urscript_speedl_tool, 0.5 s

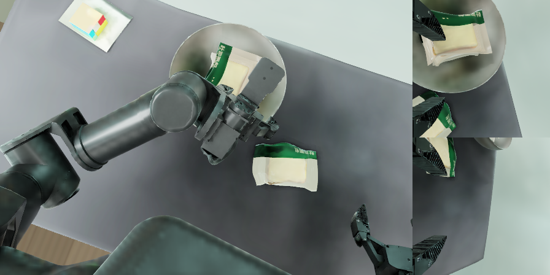R 389 764 -32, 16 60 78, 98 -1 -19, 105. L 99 773 196, 28 88 39, 80 1 -60, 101. Camera 947, 0 99 16, 100 0 0

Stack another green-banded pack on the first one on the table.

speedl(in_tool([0.000, 0.000, 0.000, 0.00, 0.00, 0.00]), a=5) # right
rq_move(0) # right
speedl(in_tool([0.021, -0.084, 0.000, 0.16, -0.01, -0.29]), a=5) # left
rq_move(13) # left
